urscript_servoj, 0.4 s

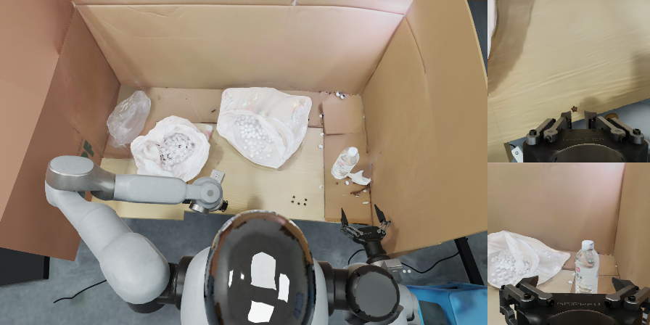R joints -149 68 60 135 33 15 -12, 256 -322 244, 95 15 -28, 15 -99 0, 102. L joints -2 -40 83 -122 -129 19 -62, 290 131 43, 14 -5 -99, -32 -95 0, 20. Camera -22 17 1274, 37 2 -93, 4 -100 0
servoj([-2.6057, 1.1882, 1.0416, 2.3539, 0.5718, 0.2579, -0.2176]) # right
rq_move(0) # right
servoj([-0.0359, -0.6942, 1.4480, -2.1341, -2.2561, 0.3266, -1.0859]) # left
rq_move(206) # left

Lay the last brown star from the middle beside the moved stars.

servoj([-0.0176, -0.6885, 1.4378, -2.1228, -2.2495, 0.3317, -1.0854]) # left
rq_move(204) # left
